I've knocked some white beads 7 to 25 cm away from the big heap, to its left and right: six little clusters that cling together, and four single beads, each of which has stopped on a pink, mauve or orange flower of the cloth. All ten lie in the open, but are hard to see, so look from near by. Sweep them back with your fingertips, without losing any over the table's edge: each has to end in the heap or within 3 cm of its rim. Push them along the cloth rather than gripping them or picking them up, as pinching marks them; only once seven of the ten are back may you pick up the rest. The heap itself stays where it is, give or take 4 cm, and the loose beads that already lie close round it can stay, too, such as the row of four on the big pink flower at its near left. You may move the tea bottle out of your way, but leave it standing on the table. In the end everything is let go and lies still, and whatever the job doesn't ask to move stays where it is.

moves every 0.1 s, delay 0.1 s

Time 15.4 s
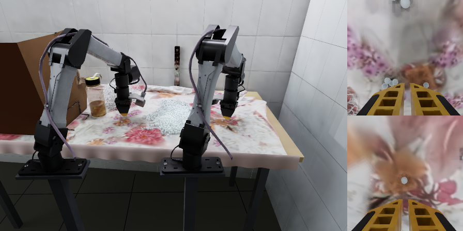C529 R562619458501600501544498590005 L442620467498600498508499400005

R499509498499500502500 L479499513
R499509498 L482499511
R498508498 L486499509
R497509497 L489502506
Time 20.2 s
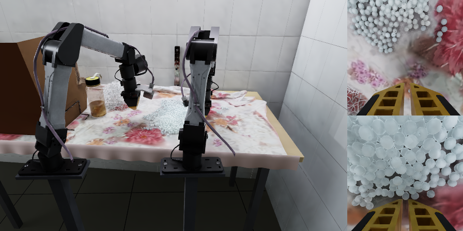C529 R535622467500600497514503599005 L456604457511599503497504400005

R513480512504508500500 L494461464500492492500
R518480512504509499500 L494462463500492492500
R520481511503509499500 L495463462500493492500
R522483512503508499500 L495464461500493492500
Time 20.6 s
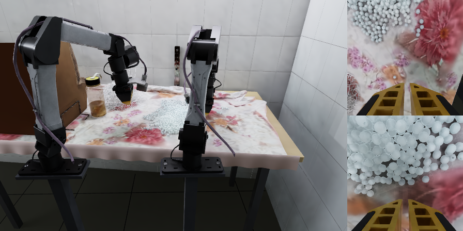C529 R539618468499600499520501598005 L452594447517598505505504400005

R525486513502508499500 L495465460500493492500
R526489512502508500500 L494467460500493492500
R526492512502508500500 L494467460500492492500
R526493511502507499500 L493468459499492492500
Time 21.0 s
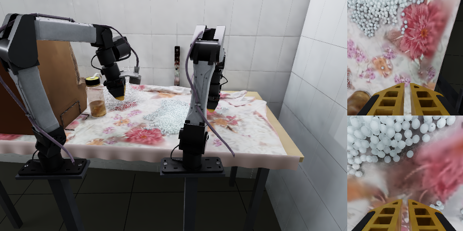C529 R546616470500600499527501596005 L449585437522597507511505401005

R525494512501507499500 L493470460499492492500
R525495511501507500500 L492471459499492493500
R527497512502507499500 L491472458499492493500
R526498511502507499500 L491473459499492493500
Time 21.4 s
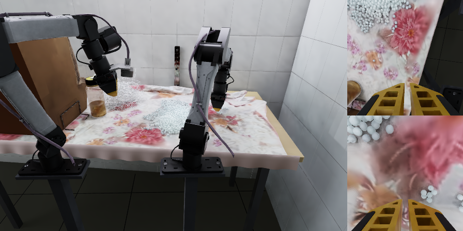C529 R554616473499600500534500594005 L446575424528596510518505402005

R523501511501507499500 L490473460499492493500
R521502510501507500500 L489474460498492493500
R520504509501507500500 L489474461499492493500
R514500507501506499500 L494479474500493494500
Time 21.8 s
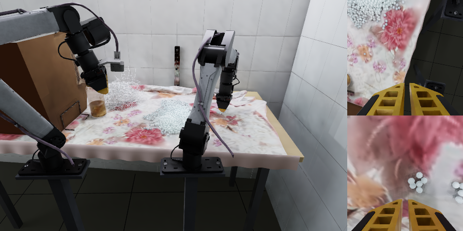C529 R560618475499600500538501592005 L443569413532594510523503403005

R510500507501506499500 L494480478501493494500
R508500508502506499500 L493481480501492494500
R509501508502506499500 L492479479502493494500
R509501507501506499500 L492479483502493494500
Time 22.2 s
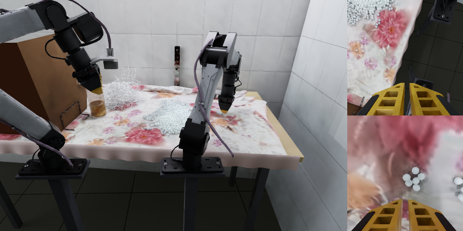C529 R562621475499600498542502591005 L441565404536593510528499404005

R508500508502506499500 L492481487502493496500
R507498508502505499500 L493485491502494497500
R507498508503504499500 L494486492503495497500
R507498507503504499500 L494487493503496497500
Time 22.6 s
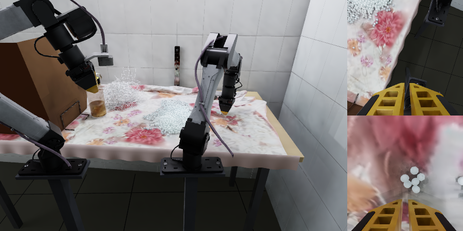C529 R563622475499600498544503590005 L440563401537592511531498405005

R506499507502503499500 L493487492503497498500
R504500505501503499500 L493486492503497498500
R504501506501503499500 L493486492503498497500
R504500506502503499500 L494487495503497497500
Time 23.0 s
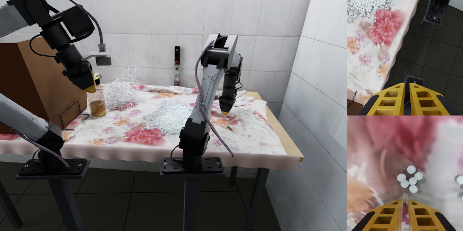C529 R564623475499600499544502590005 L439562398537592511532499405005

R504499505502503499500 L494488498503497497500
R503498504 L495490499503498498500
R503498503 L495490500503498498500
R503498503 L495490499503499498500
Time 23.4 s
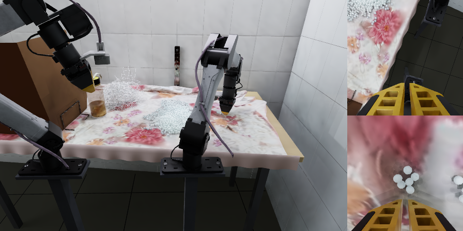C529 R564623476499600500545501590005 L439561397537592512533499406005

R503498503 L496490499503499497500
R503498503 L497492500502499498500
R502498503 L497496500
R502498503
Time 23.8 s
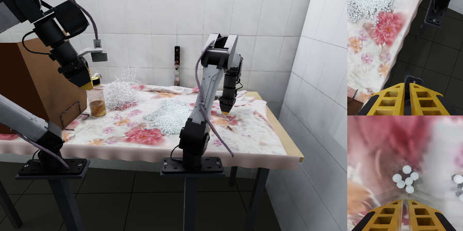C529 R564623476499600500546501589005 L438559397539591514534500406005

R502498503
R501499502
hold
hold
